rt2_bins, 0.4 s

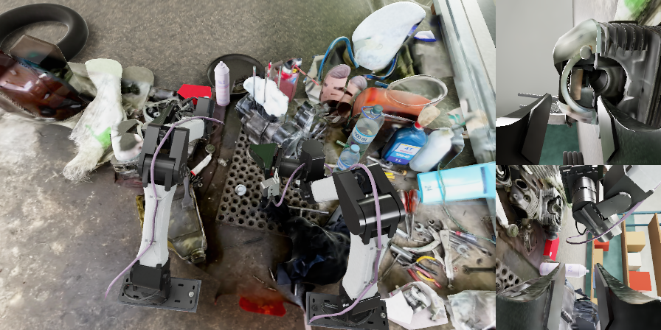R 399 37 244, 16 98 -10, 14 8 99, 32. L 467 384 207, 15 98 -14, -1 -14 -99, 52. Camera -118 21 1012, 52 3 -85, 10 -99 2

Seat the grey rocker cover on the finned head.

0 128 128 128 128 128 128 163 128 133 128 128 128 128 103
